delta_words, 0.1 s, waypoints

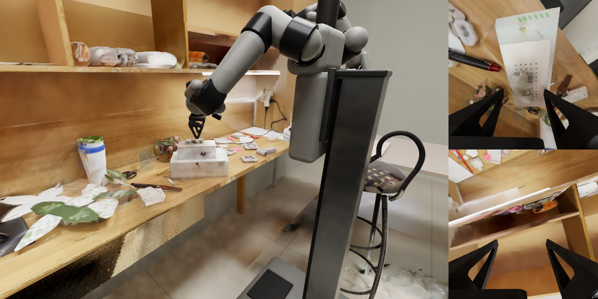R 253 -178 1134, -70 38 60, -71 -28 -64, 89. L -122 265 995, -3 100 8, 0 8 -100, 74. Camera 456, 0 33 95, 100 0 0

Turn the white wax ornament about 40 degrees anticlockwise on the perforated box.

L left 6 down 3 away 8 tipnear 4 tipright 1 open 1
